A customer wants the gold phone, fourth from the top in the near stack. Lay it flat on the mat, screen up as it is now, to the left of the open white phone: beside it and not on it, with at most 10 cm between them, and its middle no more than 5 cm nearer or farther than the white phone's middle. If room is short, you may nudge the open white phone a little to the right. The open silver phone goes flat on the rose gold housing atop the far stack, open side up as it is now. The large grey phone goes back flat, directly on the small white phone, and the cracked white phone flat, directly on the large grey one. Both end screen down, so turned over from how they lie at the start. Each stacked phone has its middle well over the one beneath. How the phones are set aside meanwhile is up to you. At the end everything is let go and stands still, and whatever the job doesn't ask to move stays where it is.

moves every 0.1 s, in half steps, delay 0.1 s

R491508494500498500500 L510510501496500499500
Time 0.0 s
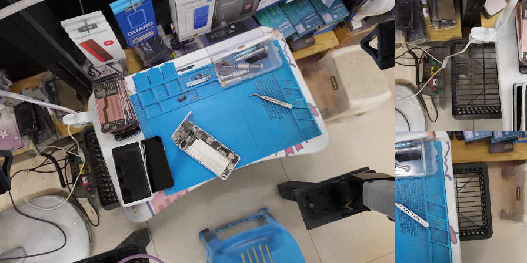C581 R582611310488589543595498531090 L413614254491590543596496528090

R482514489501496502500 L520522501494500499500
R465528476501492502500 L539542502488500497500
R448530470507488506500 L551556501485498496500
R444526469509486506500 L554554499486496497500
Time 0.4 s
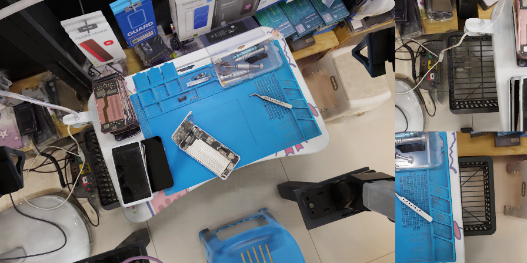C581 R579616307486591540594499534090 L417619255494592538597496526090

R443526471511488507500 L554552499486494497500
R442528477513490507500 L552552499486492498500
R439534474510490509500 L554556499486492498500
R458520487511496507500 L535542499490490499500
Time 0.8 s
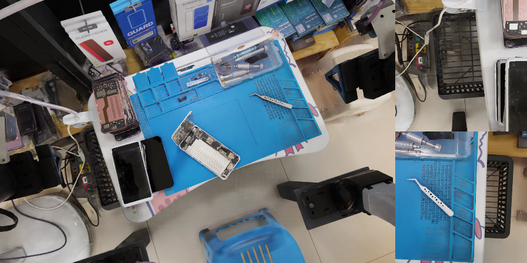C581 R569624300480590539590501544090 L428629255497596529597496524090

R457516489510496509500 L535544499488490497500
R452520488510494509500 L539548502486490497500
R441532474510490509500 L555564502481494495500
R455520484508494508500 L541552500484494498500
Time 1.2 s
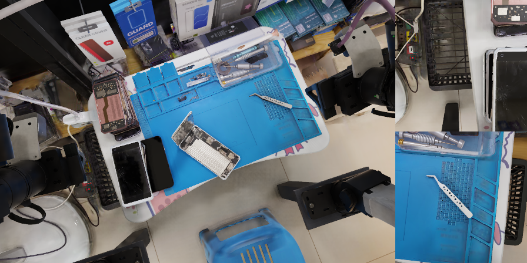C581 R561630295475589538587502550090 L435636254498597523597496525090

R456518487510496509500 L539550500484492498500
R450520487512496509500 L541552500484492498500
R439532474510490511500 L554564499480494497500
R455520484508494510500 L540552496484494498500
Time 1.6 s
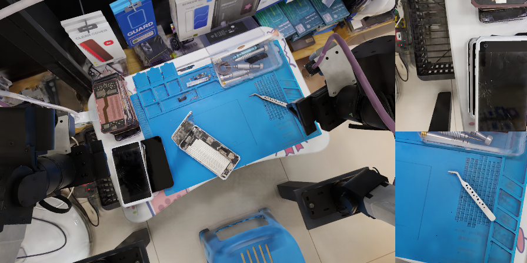C581 R554636290471588537582503557090 L443645255500599515597496525090

R453516490510498511500 L540550496484492498500
R446520486512496511500 L544550497485492496500
R434532475510490511500 L554564498480494497500
R432534474509492513500 L545556493480494497500
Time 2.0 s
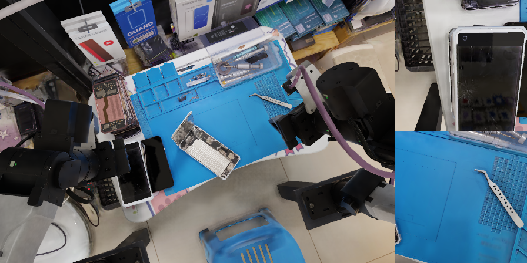C581 R547641286467587536579504561090 L449651256501600509596497526090

R431532478511492515500 L535542493485494496500
R427532477511492515500 L527528492488494497500
R425534479509492515500 L517520490490494498500
R423534478509492515500 L512514487492496498500
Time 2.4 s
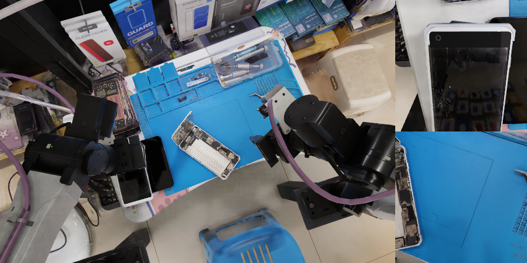C581 R536651277462586533571505570090 L456659257502600503596497527090

R423532478508492517500 L504510485492496498500
R424532476508492517500 L504506485492498500500
R422532476508492517500 L502506484492498500500
R422530476508492517500 L502504484492500500500
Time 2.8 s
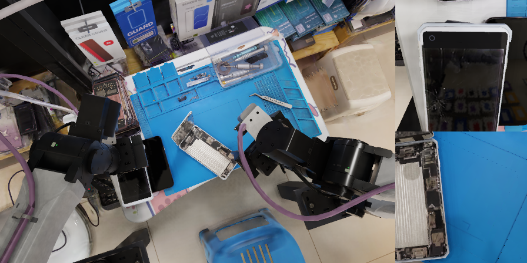C581 R526659271457585531565505576090 L457660257503600502596497528090

R439514488508496517500 L502504486492500500500
R445510490508498517500 L502504486494500500500
R448506493508498517500 L501504490
R450514487505496514500 L500502494
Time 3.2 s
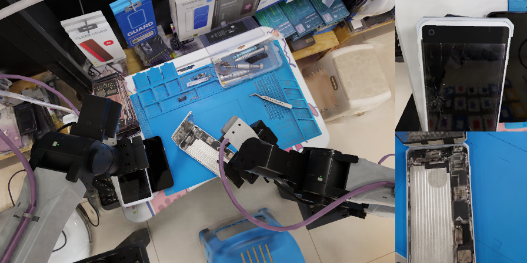C581 R518664267452583530560506580090 L457660256503600500596497529090

R457514489503496511500
R461508490505498512500
R467504492505498512500
R471502493504498509500
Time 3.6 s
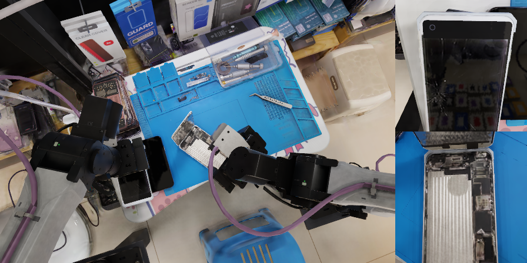C581 R513668264449581529557507582090 L457660255503600499596498529090

R476502498504500507500
R476504496502500507500
R476502496502500507500
R477502494502498507500
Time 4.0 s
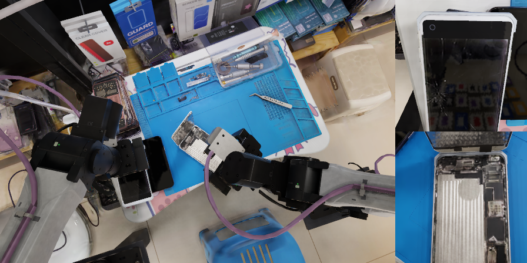C581 R510669263448581528556507583090 L457660255503600499596498529090

R482498497502500507500
R484496500502500507500
R489496501503502505500
R490496499
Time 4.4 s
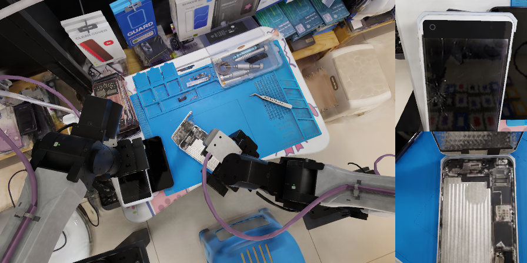C581 R509670263447580528555507583090 L457660255503600499596498529090

R492496500
R492496500
R493496502
R495496503
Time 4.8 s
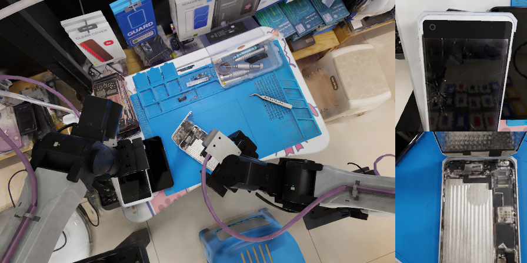C581 R509670262447580528555507583090 L457660255503600499596498529090

R495496503
hold
hold
hold
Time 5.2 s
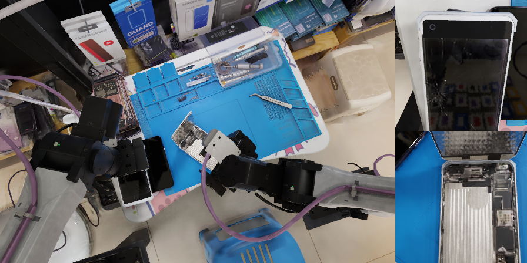C581 R508670263446579529555507583090 L457660255503600499596498529090

hold
R500504498 L500508500
R502508499499500498500 L502518500
R509526496498500491500 L503540503500502500500
R516542496498500485500 L506558510
R516536496497500487500 L505548512
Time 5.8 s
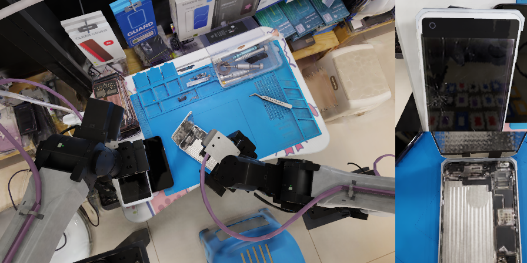C581 R508671263447579529556507583090 L457663254503600498596498529090

R517538496498500485500 L507546514
R519538497498500485500 L510538517507504498500
R520542495496500483500 L509540515504504499500
R520540495496500484500 L508534510
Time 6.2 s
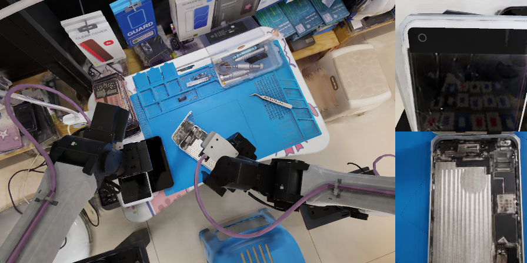C581 R510677262452583528556504583090 L457671254502600497596498529090

R517532496497500487500 L506522510
R516528496497500489500 L504514507504502499500
R516524496499500489500 L505512505
R516522496499500489500 L503512503
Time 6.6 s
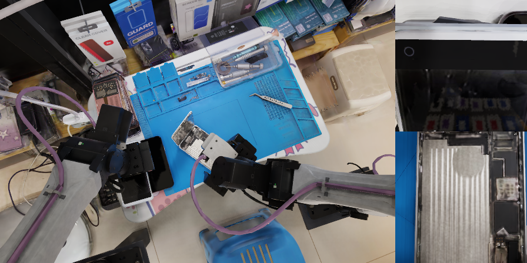C581 R512682262458587527556501583090 L457676255502600498596498528090

R511516497498500491500 L503510503
R513516499498502491500 L504510501
R513518499498502491500 L502510500
R511516499498500491500 L502508499
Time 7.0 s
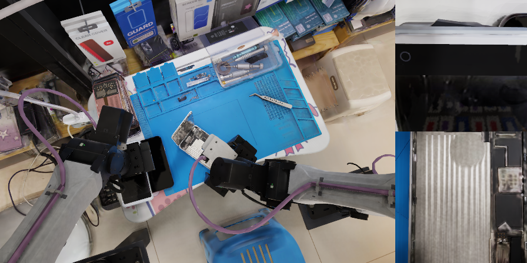C581 R513685261461588526556500583090 L457677255503600498596498528090

R509510498500500494500 L504504501
R506504500 L503502503
R506502500 L503502503
R506502500 L503502503
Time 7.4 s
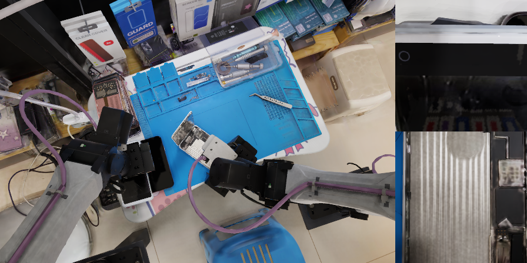C581 R513686261463589526556499583090 L457677254503600498596498528090

R506502500
R506502500
R506502500
R506502500
R504502499
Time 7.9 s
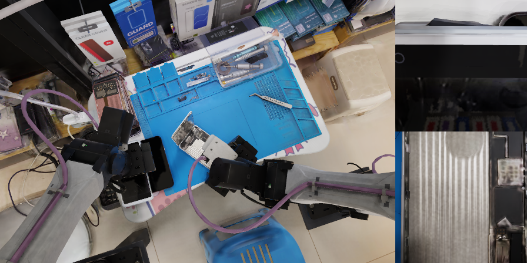C581 R514686261463589526556499583090 L457678254503600498596498528090

hold
hold
hold
hold
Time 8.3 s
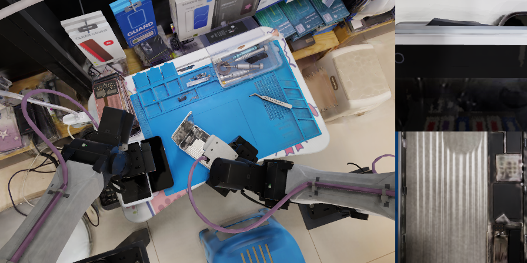C581 R514686261464590526556498583090 L458678254503600498596498528090

hold
R498498500500500500478
R498498500500500500478
R500498502500500500489
R498498501500500500493
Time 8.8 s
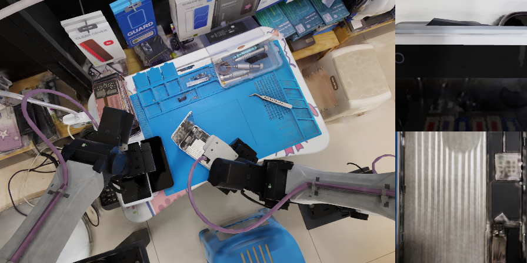C581 R514686261464590526556498583076 L458678254503600498596498528090

R498498501500500500493
R498498501500500502493
R503500503500502502490
R508500502500504502490
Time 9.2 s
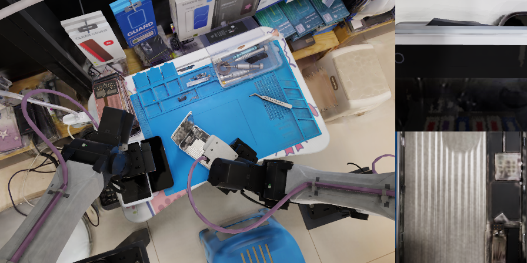C581 R514686261464590526556498583076 L458678254503600498596498528090

R521498505500510502490
R533498508500514502490
R535498509500514500490
R534498511500514500490
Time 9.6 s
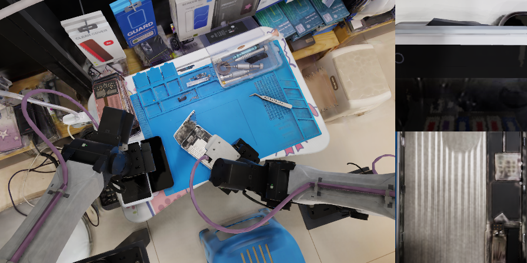C581 R516686261465590527559499581076 L458678254503600498596498528090

R530498512502514500490
R532500512501514502490
R532500512501514502490
R528498513501512502490
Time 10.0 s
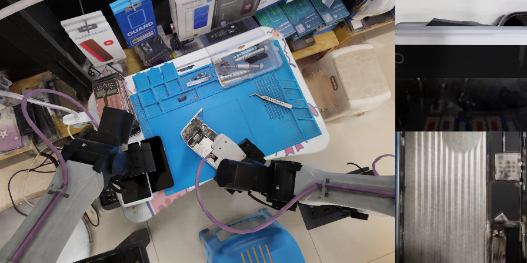C581 R520686261466590528562499578076 L458678255503600498596498528090

R526498513502512500490
R526498513502512500490
R522498510501510502490
R518498509501508502490
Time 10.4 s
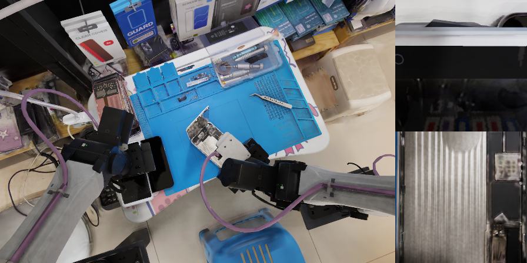C581 R522686262468590529565499576076 L458678255503600499596498528090

R514498510
R510498509
R510498509
R509498506
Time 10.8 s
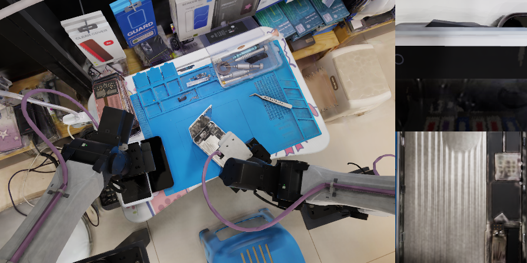C581 R523686262468590529566499575076 L458678255503600499596498528090

R507498506
R503498505
R499498504
R497498503
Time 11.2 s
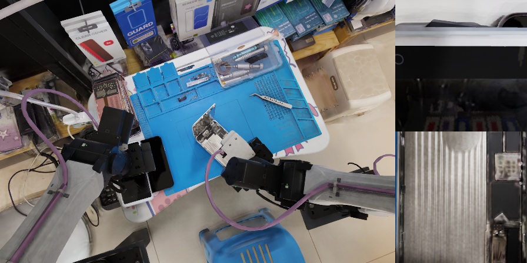C581 R524686263469590530567499574076 L458678255503600499596498528090

R496498501
R496498501
R496498501
R496498501
R496498501
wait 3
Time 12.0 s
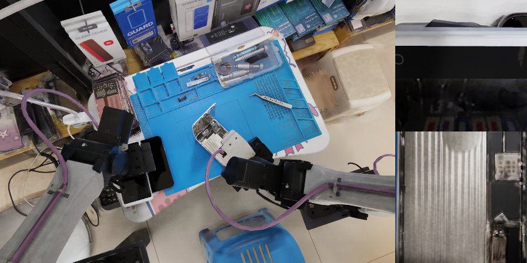C581 R524686263468590531567499574076 L458678255503600499596498527090

hold
R500498500500498500515 L500500500500502500473
R502496499500498500515 L500500500500500500473
R502498499500498500511 L500500500500500500486
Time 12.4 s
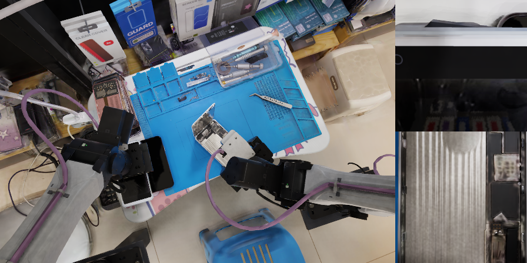C581 R524685263467589531567499574084 L458678255503600499596498527078

R507502498 L500500500500500500486
R505500495499498498500 L500488500500500500486
R503492497500498500500 L500476500
R492468498499498510500 L504448501503500497490
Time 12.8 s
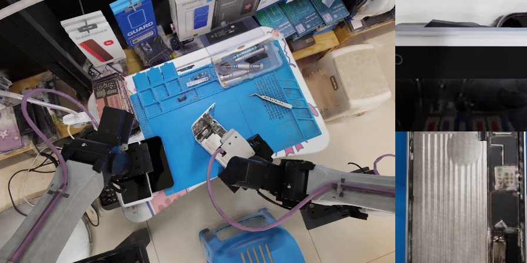C581 R523684264465588532568500574089 L458678255503600499596498527078

R482448497501498519500 L506424500504498491490
R467438492495500526500 L517416498511496480490
R454438486489500528500 L523418498516494469490
R449438483476500529500 L532432496517492459490
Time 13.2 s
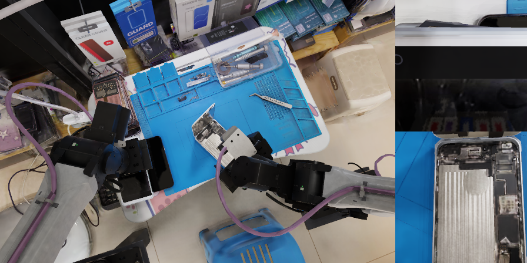C581 R519675265455582534567506574089 L459670256506600501596494527078

R443432479467500533500 L535442499518490453490
R455422482462500536500 L541448502521490450490
R467422483459500537500 L545452501522490448490
R476426481458498537500 L547452504522490446490
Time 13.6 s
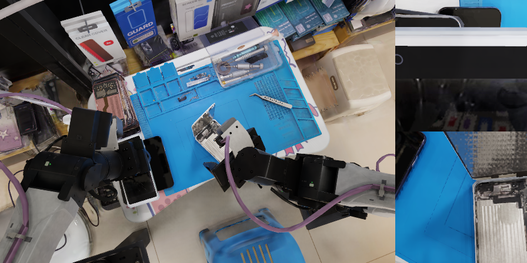C581 R511663265440575528567528569089 L465660256527596511591471529078

R478432480456496534500 L549448511525488444490
R477440478454494534500 L550446515527488443490
R474444479456492536500 L551442517528488441490
R473448478455492540500 L551438519530488442490
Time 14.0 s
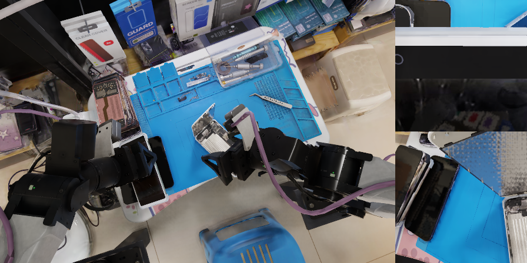C581 R509654266429567521563548561089 L470656256545587519582451529078

R470446480456492542500 L550434523530488440490
R473448478457492545500 L550430523532488440490
R475452477458492543500 L549426525532488438490
R474450479458492543500 L549422527534490439490
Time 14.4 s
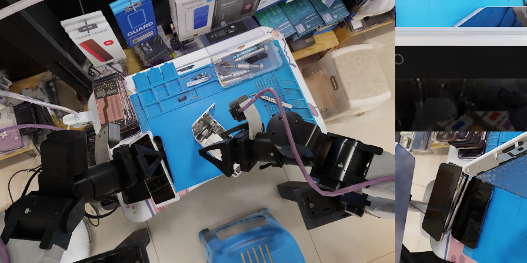C581 R506645267416553511552572546089 L477650257564570532564429528078

R474446481459492545500 L549418527535490437490
R475444483461492546500 L548414529537490437490
R475444485461492546500 L549408527539492438490
R474442487461492546500 L551400526541492438490
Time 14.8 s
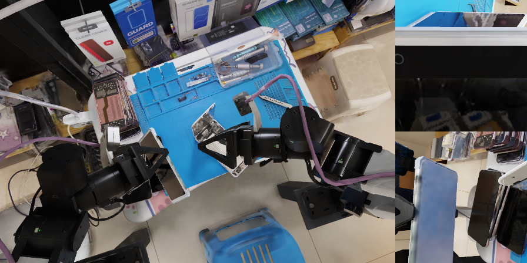C581 R504640268408538506538587532089 L482646258574552542545415526078

R476444490461492546500 L550392523545494439490
R478446488462492544500 L546388522547494440490
R480446489464492544500 L540384521548492440490
R484452490472492536500 L530390520544492449490
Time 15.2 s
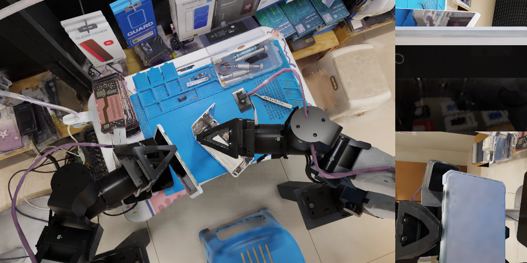C581 R500632268401516503517598513089 L490640261582526551519404519078

R488460489480492530500 L518400517540492459490
R493470488489492520500 L507410512535494470490
R495484486493492511500 L500424506530496479490
R496498484495490505500 L498440501526496486490
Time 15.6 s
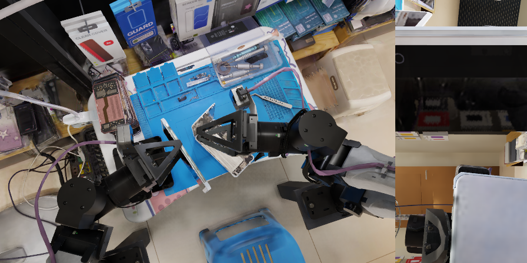C581 R499626269400502503502600503089 L494633263583509555503401511078

R497506487496490501500 L497452497521498489490
R497510487498492500500 L497458497521498491490
R496514484499490498500 L497460495519498490490
R497514487499492498500 L499462498518500492490
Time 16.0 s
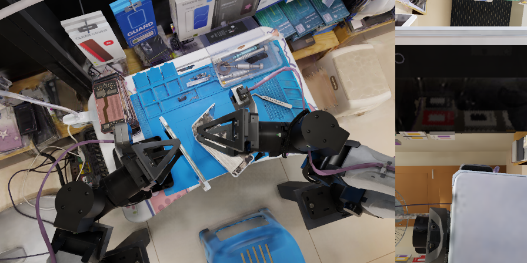C581 R499624269400500503500600502089 L494631263583506556501400509078

R498508491499494498500 L499462498518500494490
R500504494 L499466498516500496490
L499476498511500497490
L500488500507500498490
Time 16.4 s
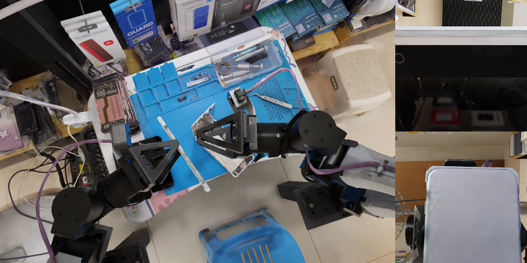C581 R499626268400501500501600501090 L494628263583501556498400504078

hold
L500504502
L500508502
L500510502
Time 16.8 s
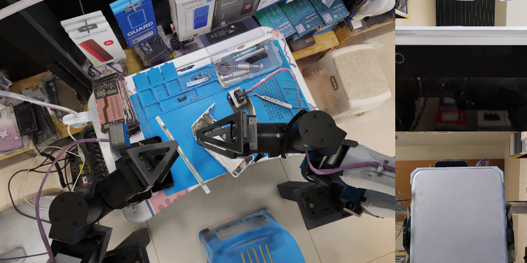C581 R499626267400501500501600501090 L494625263583497556497400499078

L500510502
L500508500
L500504500
hold
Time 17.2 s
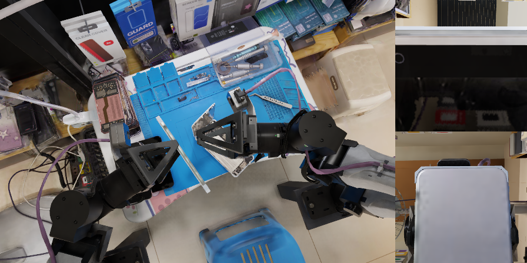C581 R499626267400501500501600501090 L494626263583498556497400500078

hold
R497500497
R494500492
R487500478
R483498471
R486498476
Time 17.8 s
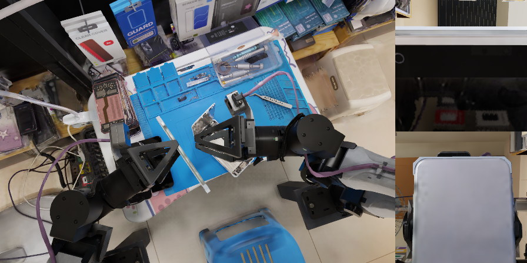C581 R497626264400501497501600501090 L494626263583498556497400501078

R489498485
R490498489500506500500
R490498489
R492498490
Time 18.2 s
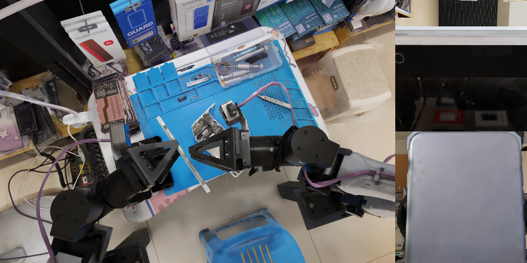C581 R495626260400501497501600501090 L494626263583498556497400501078

R492498492
R492498492
R492498490
R495498497
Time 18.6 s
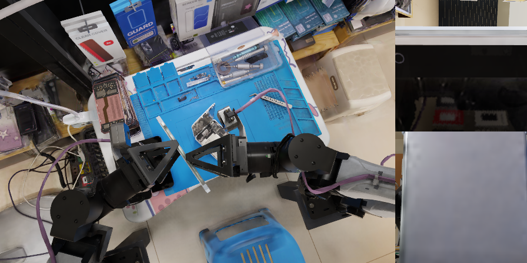C581 R494626257400501497501600502090 L494626263583498556497400501078

hold
R499498506
R499498504
hold
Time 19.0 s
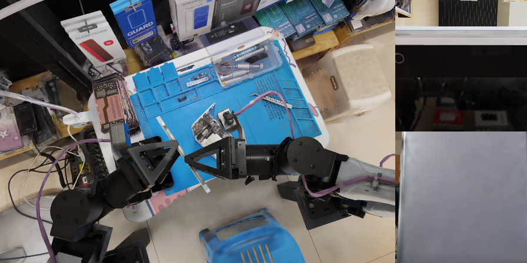C581 R494626257400501498501600502090 L494626263583498556497400501078

hold
hold
hold
hold
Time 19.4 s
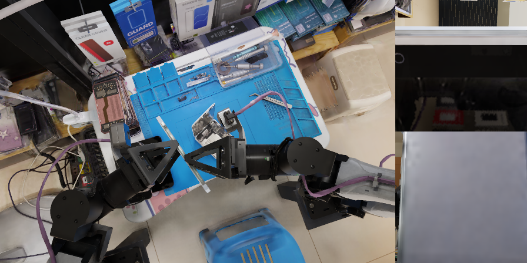C581 R494626257400501499501600502090 L494626263583498556497400501078

R498498500500500500474
R498498500500500500474
R498496500502500500486
R498496500502500500487
